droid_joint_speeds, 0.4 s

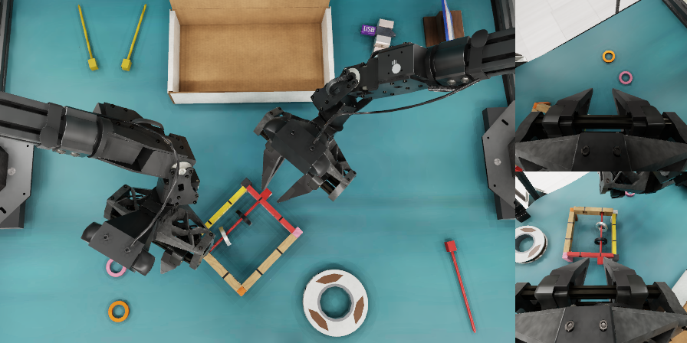R joints -12 16 32 77 41 -119, -44 -25 68, -55 52 -66, 69 72 0, 26. L joints -5 17 26 -39 70 138, -145 163 55, -57 29 -77, 50 86 -4, 37. Camera -166 4 766, 21 0 -98, -2 -100 0

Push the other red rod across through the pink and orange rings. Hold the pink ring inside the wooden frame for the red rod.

[-0.06, -0.12, 0.26, -0.18, 0.27, -0.29, 0.60, 0.17, 0.01, 0.34, -0.36, 0.01, 0.26, 0.43]
